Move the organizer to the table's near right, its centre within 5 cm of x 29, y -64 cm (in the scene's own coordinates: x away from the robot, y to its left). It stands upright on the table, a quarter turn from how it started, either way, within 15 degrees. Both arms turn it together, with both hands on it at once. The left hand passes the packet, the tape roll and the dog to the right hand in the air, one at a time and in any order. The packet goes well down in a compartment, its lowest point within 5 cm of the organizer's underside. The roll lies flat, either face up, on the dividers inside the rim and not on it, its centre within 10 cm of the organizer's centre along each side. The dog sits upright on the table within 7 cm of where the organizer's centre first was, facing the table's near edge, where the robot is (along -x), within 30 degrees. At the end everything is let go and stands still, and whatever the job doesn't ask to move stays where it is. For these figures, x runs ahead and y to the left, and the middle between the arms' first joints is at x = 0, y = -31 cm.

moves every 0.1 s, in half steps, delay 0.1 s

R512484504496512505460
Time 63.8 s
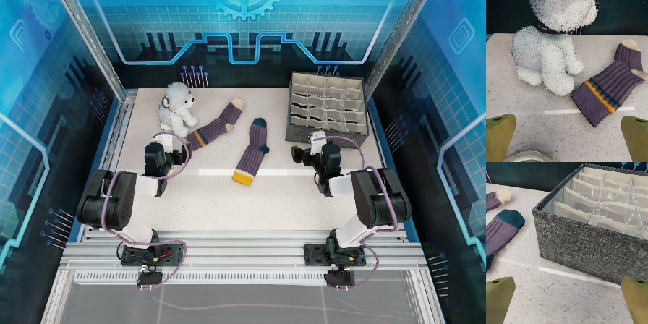C561 R557714389484538591598494520093 L429713390510538592600495491093

R526466506493522510460
R546440506486540522477
R564410511484554533500
R572402508479564539500
R579420498468570545500
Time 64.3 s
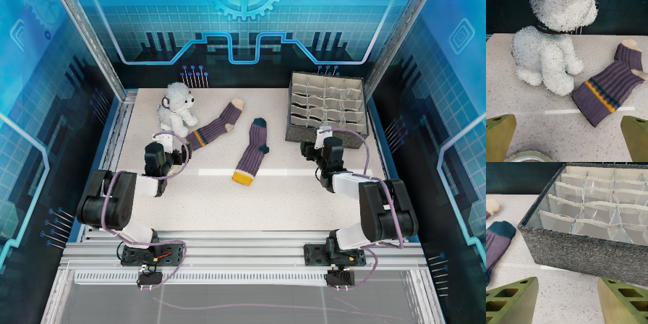C561 R563703391496542590600507501051 L429713390510538592600495491093

R588468489455576547500
R592502484446580548500
R590526482444582549500
R589540484444584552500
R579542483446580555500
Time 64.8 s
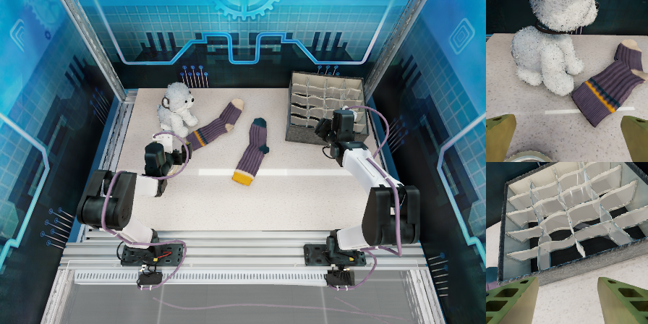C561 R577697395517566573583530454051 L429713390510538592600495491093

R567536484448576559500
R564528484453578558500
R562526483453578558500
R560526477452578556500
R559526476450578558500
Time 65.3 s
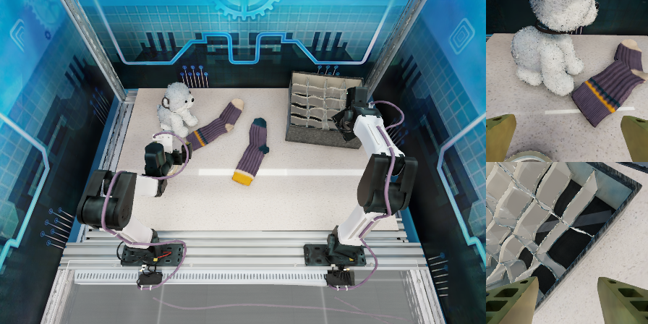C561 R591700399520586547545535417051 L429713390510538592600495491093

R552526470449576556500
R547524466449574556500
R528522460455560547500
R511518453461544538500
R493512449470526526500
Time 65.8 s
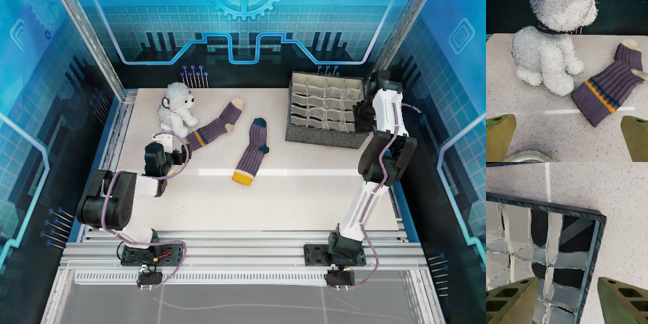C561 R606704402508598520493521402051 L429713390510538592600495491093

R486506456477516519500
R486504463482508513500
R492504471486506508500
R498502480490504503500
R500498483492502499500
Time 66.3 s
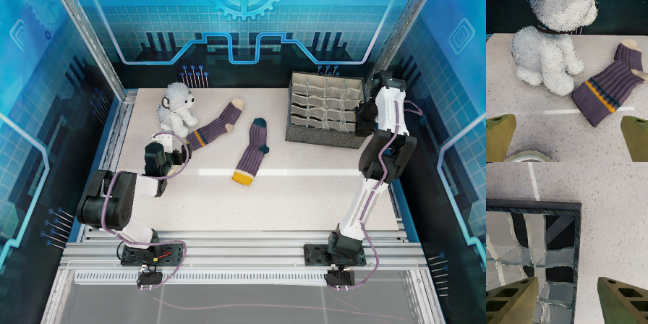C561 R604704400503599515487516402051 L429713390510538592600495491093

R500498483492502499500
R500498483492502499500
R500498483492502499500
R502498482492502499500
R502498482492502499500
R503498483493502500500
R500498483493502500500
R500498483493502500500
R500498483493500500500
R500498483493500500500
R500498483493502500500
R500498483493502500500
R500498483493500500500
R511510480484502499500
R523522477476504500500
R531542478467504502500
R535560477460504506500
R530580474466504504500
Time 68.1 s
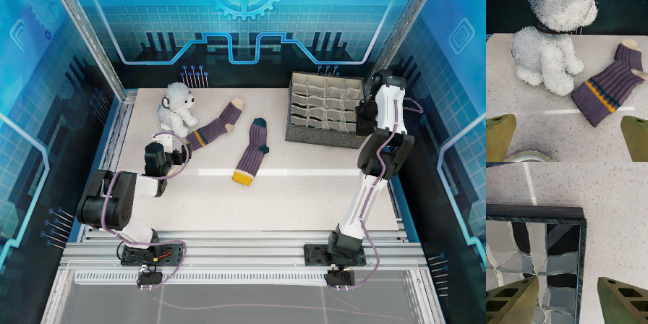C561 R607707401503599510486511402051 L429713390510538592600495491093

R520586473475502503500
R508566470481500501500
R508548484490500500500
R511528492
R510522490
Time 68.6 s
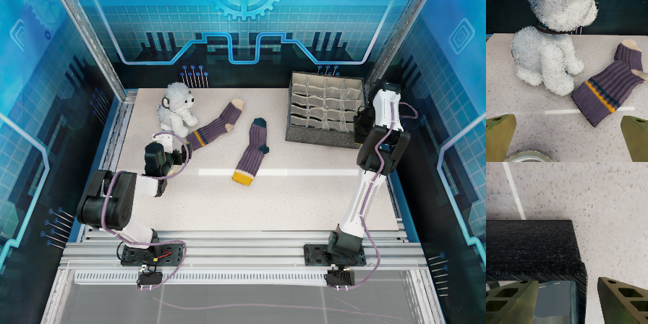C561 R609719400501600500484500401051 L429713390510538592600495491093

R501506487496500501500
R494494487495500503500
R494494487
R494494487
R494494487
R494494487
R494494487
R495494486
R494494487
R495494489
R495494489
R495494489
R495494489
R495494489
R495494489
R490496485495498506460 L526484501498510501467
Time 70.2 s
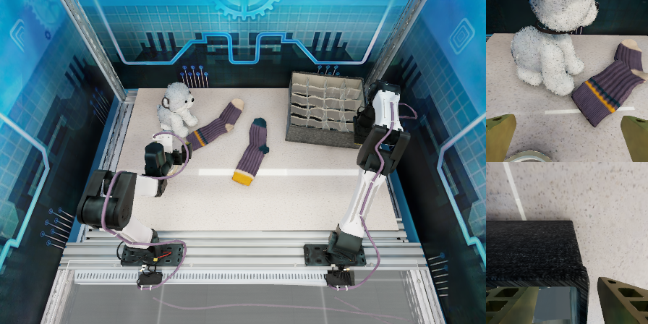C561 R609719400501600500484500401051 L429713390510538592600495491093

R484496482493496510460 L548468502500520503467
R486498483494496509469 L580444502497532507483
R489500488496496508489 L611416507501544509500
R494500492497498507500 L625406507500550510500
R493500490497498507500 L626420498495552513500
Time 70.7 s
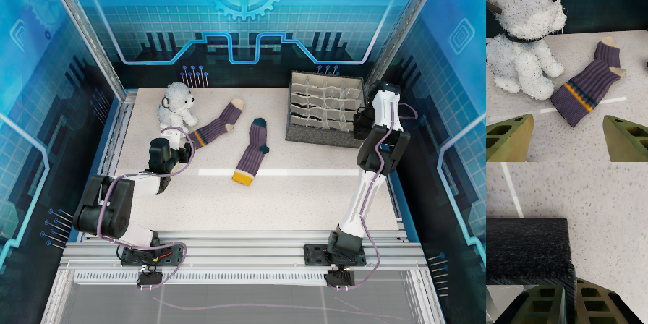C561 R608719399500600499485499401004 L440707391522540589597497478061

R498492487501500504500 L626456491484552516500
R504484485507500503497 L627480486479552519500
R498478452507498503497 L632486485479554519500
R493470421504496502497 L633494487479556519500
R490470389502494503497 L633502484481558518500
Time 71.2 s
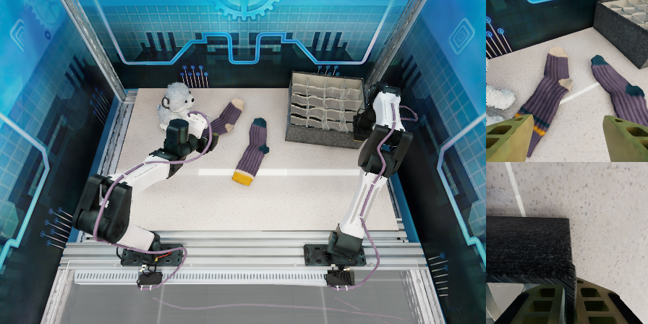C561 R608719396500600501486501401004 L466696392545548576585502448061

R489472378504488502497 L635502483483558517500
R489478373506484501497 L637506482486560518500
R486480377506482501497 L637510482486560518500
R487484382507482500497 L635516480486560518500
R485486383509480499497 L633522477484560516500
